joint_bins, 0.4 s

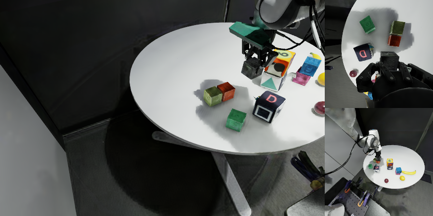R joints -5 37 5 -111 -6 149 90, 620 0 157, 1 1 -100, 100 7 1, 49. Camera 149 559 649, 65 -25 -72, -43 -90 -7

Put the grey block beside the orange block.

131 157 125 156 131 130 133 23
